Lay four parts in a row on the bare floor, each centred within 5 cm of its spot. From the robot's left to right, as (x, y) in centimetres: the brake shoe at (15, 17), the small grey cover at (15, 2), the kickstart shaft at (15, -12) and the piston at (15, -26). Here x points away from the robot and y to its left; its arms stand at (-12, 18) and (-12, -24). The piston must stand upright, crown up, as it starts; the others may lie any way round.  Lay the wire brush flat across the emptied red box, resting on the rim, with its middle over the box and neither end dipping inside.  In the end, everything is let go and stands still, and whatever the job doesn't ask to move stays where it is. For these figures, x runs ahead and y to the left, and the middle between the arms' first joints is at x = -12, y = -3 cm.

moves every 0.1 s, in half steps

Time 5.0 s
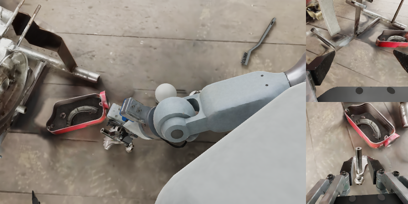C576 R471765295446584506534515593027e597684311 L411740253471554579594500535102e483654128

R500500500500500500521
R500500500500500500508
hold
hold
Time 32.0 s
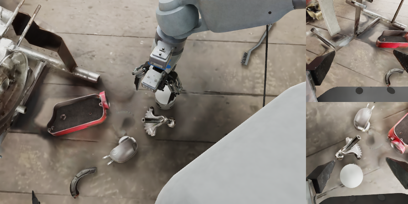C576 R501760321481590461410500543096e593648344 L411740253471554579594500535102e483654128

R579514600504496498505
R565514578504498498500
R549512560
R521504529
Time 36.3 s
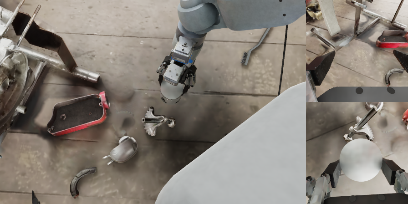C576 R515769326482591462409499542066e601649341 L411740253471554579594500535102e483654128

R572504501501516498490
R592512500500528500490
R585538495498532499490
R559558495498532499490
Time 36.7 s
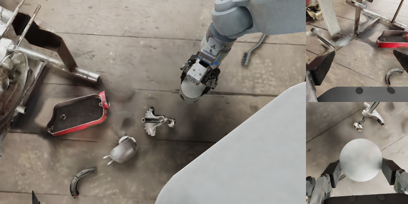C576 R528772327476591466417499556066e613644337 L411740253471554579594500535102e483654128

R529556493498518499490
R520548499501506496490
R502538501
R502532497
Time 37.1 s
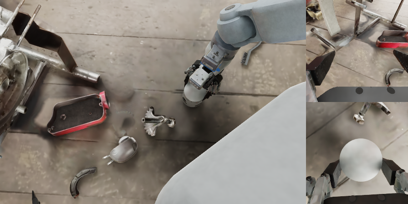C576 R531781327473591468422499563066e612648335 L411740253471554579594500535102e483654128

R507522497498500499536e498518492
R506510499498500499536e503512492
R502504501500500500531
R503504499501500498513
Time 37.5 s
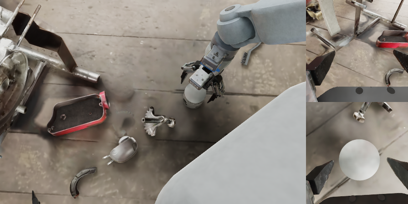C576 R532783327473591467422500563100e612650334 L411740253471554579594500535102e483654128

R504506498
R504504498
R504504498
R503502499
hold
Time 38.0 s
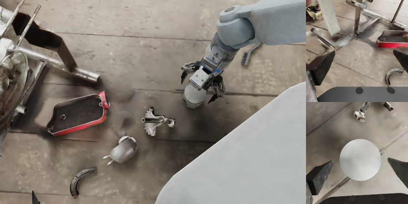C576 R532783327474591468422500563101e612650334 L411740253471554579594500535102e483654128

hold
hold
R501478498
R500454500
R499422504502500501500
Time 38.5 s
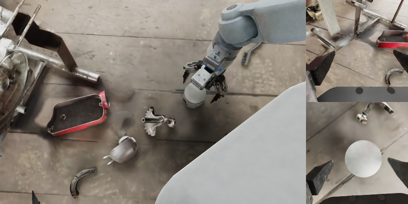C576 R533778326475591468422501563101e615646334 L411740253471554579594500535102e483654128

R495400507506500502500
R527410528518500495485
R553428546528500490485
R585460563531500490477
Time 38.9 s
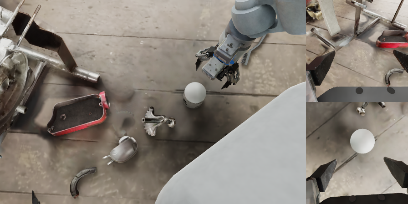C576 R542762334480596482423495563086e625633332 L411740253471554579594500535102e483654128

R596484568528500490485
R612504574529502486478
R610512573531500487485
R611516571530498489479
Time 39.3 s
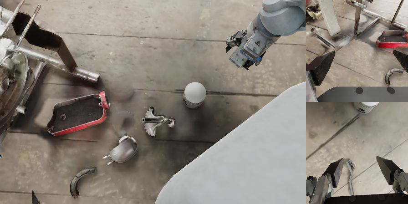C576 R561762349487599502422488561064e632625327 L411740253471554579594500535102e483654128

R616518572528500488485
R616518575525500488482
R613518572521500490488
R591514558515500493491
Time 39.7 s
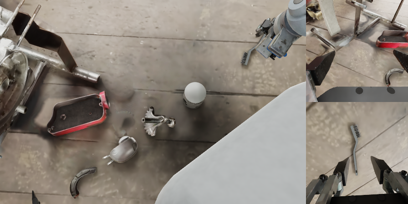C576 R583765364494597521420482558043e635620324 L411740253471554579594500535102e483654128

R573512542509500494495
R536506522
R517502507
hold
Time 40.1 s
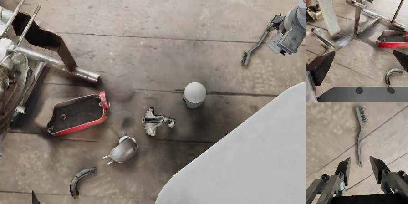C576 R592767370496597525420482557038e636620324 L411740253471554579594500535102e483654128

hold
R499516504
R497532508
R495556511
R497572515
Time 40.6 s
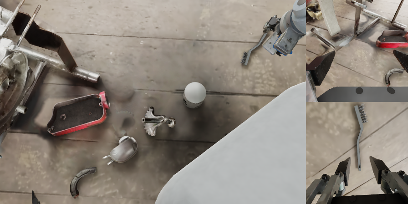C576 R591775372496597525420482556038e633625326 L411740253471554579594500535102e483654128

R499578516
R502574518
R504558515498500499492
R505542511498500499492
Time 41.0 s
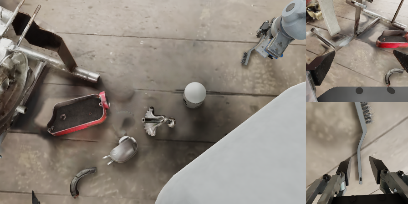C576 R590787374496597525419482556036e627635329 L411740253471554579594500535102e483654128

R503528509501500498492
R501524506
R501514503500500500470
R502506501500500500471
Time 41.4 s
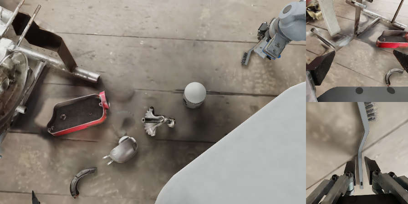C576 R590792375496597525419482556018e624639330 L411740253471554579594500535102e483654128

R500502500500500500482
R498502499500500500492
R498502499500500500492
R498502499500500500492
R498482499
R498462499
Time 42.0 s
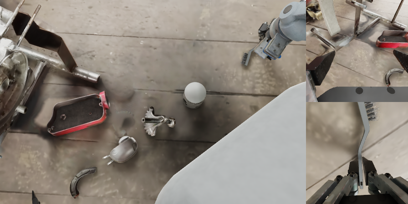C576 R591790375497597525419483556009e625638330 L411740253471554579594500535102e483654128

R496446502
R488444504
R478446500
R472448498
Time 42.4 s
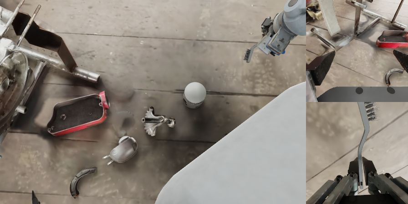C576 R589780374497597525419483556009e629631328 L411740253471554579594500535102e483654128

R478468500
R488486504
R498496503
R499496504
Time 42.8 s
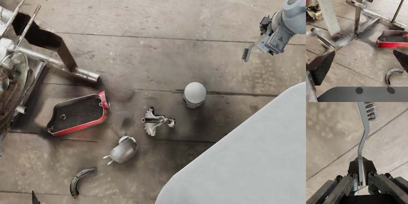C576 R588778374496597525419483556009e630629328 L411740253471554579594500535102e483654128

R499496504
R499496504
R499496504
R499498504
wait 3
R482488495
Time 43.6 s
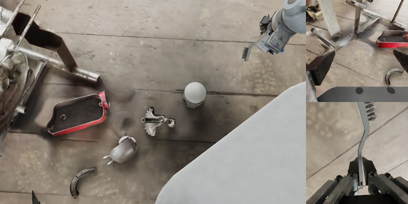C576 R587777374496597525419482556009e630629328 L411740253471554579594500535102e483654128

R466474489500496500492
R429456476499490502492
R408444468499486502492
R385440460499480504492
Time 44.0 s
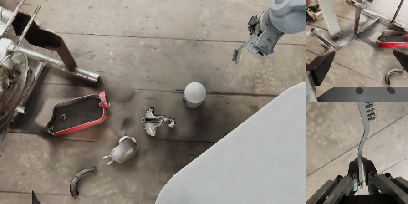C576 R574768369496597524415484550009e630627328 L411740253471554579594500535102e483654128

R378442455499476504492
R374454450501472503492
R368462449501470503492
R370472443498468503492
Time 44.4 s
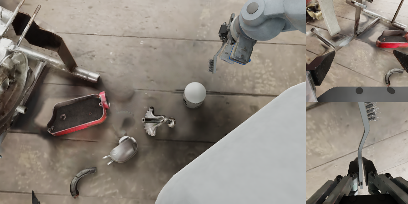C576 R550759360491597523407483532009e626631331 L411740253471554579594500535102e483654128

R369478444498466503492e458554519
R371490444499466502492e449564518
R373498438499466502492
R377502435497468501492
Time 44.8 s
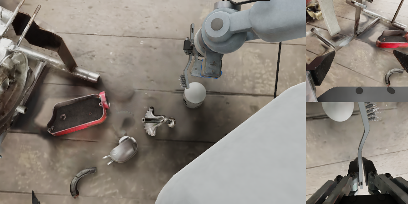C576 R524757349485597520402483508009e614643336 L411740253471554579594500535102e483654128

R374500440499470502492
R376502444499470502492
R380504442498468499492
R380506445500468500492e403556507
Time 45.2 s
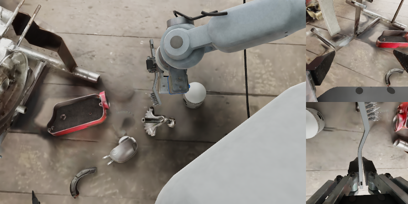C576 R498757337480597516403483486009e595653341 L411740253471554579594500535102e483654128

R380506445500468500492e403554499
R384510443498468499492
R381512443500468500492
R382514449500472500492
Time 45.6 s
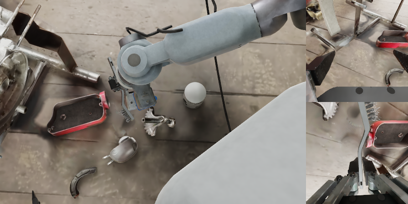C576 R473759325477597510409482464009e573662340 L411740253471554579594500535102e483654128

R385520445500474500492
R386534458500480500492
R386546468501484498492
R407560495501492498492
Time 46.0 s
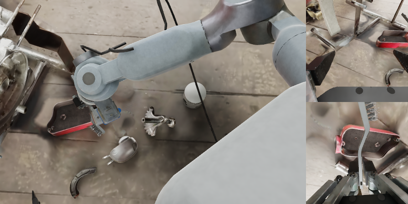C576 R451764316476597507414482452009e552667335 L411740253471554579594500535102e483654128

R424568509e422526451
R463564518e453522463
R485552507
R501542506
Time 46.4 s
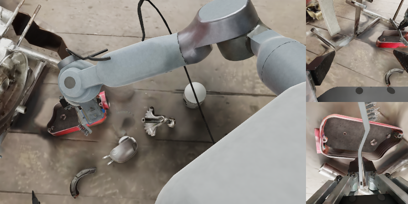C576 R440776319475597507415482451009e541670328 L411740253471554579594500535102e483654128

R504536498
R505524493499500497528
R503512495499500497528
R502504494500498500522
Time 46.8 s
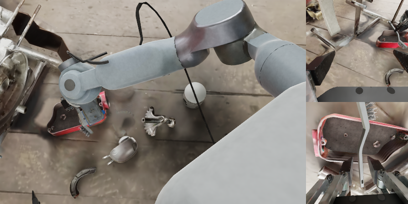C576 R440779319476597508414483451031e540671327 L411740253471554579594500535102e483654128

R503504495500498500507
R503504495
R503504495
R502502497
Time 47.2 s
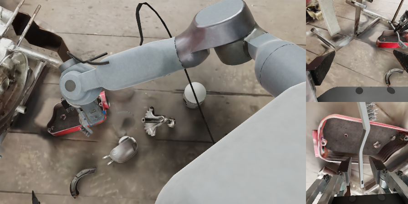C576 R440780319476597508415483451035e540671327 L411740253471554579594500535102e483654128

hold
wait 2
R501482498
R501464498
R496430502
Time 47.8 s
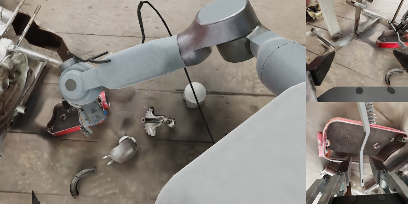C576 R442776318477597507415484451035e542670329 L411740253471554579594500535102e483654128

R495404504
R507388507
R522384507
R549402514
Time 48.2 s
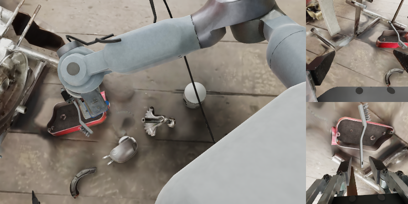C576 R445758319478597507414484451035e547665335 L411740253471554579594500535102e483654128

R565422515
R563456514
R549476509
R525488502
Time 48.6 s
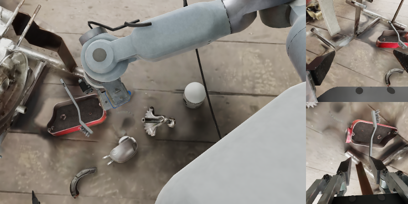C576 R458748323476597507415483450035e561661341 L411740253471554579594500535102e483654128

R507496500
R497496498
R497498501
R497498501
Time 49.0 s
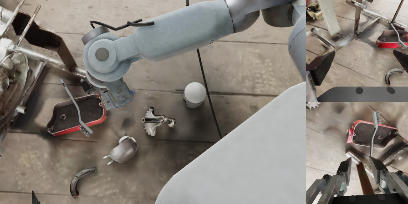C576 R459748323476597507415483450035e562660342 L411740253471554579594500535102e483654128

R497498501
hold
hold
hold
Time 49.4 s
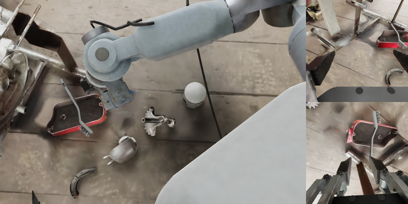C576 R459747323476597507415483451035e562660342 L411740253471554579594500535102e483654128

hold
hold
hold
hold
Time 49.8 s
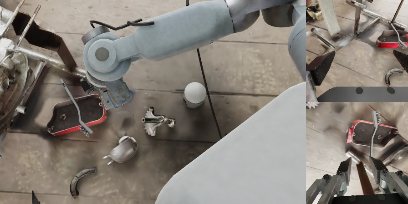C576 R459747323476597507415483451035e562660342 L411740253471554579594500535102e483654128

hold
hold
hold
